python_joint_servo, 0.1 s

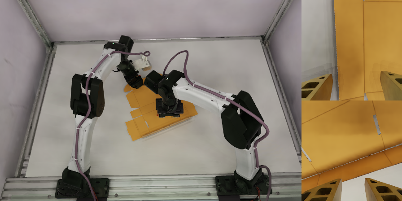R joints 46 114 92 -68 1 45, 263 -34 86, 1 -1 -100, 1 -100 1, 25. L joints -17 141 124 -64 19 47, 470 100 37, 3 -36 -93, -92 -39 12, 53. Camera -141 21 943, 49 2 -87, -1 -100 -3
right.servo_j([0.810, 1.988, 1.613, -1.190, 0.016, 0.783])
right.gripper.move(0.025)
left.servo_j([-0.295, 2.458, 2.158, -1.120, 0.333, 0.824])
left.gripper.move(0.053)

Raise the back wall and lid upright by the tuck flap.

right.servo_j([0.753, 1.924, 1.523, -1.076, -0.038, 0.116])
right.gripper.move(0.019)
left.gripper.move(0.054)
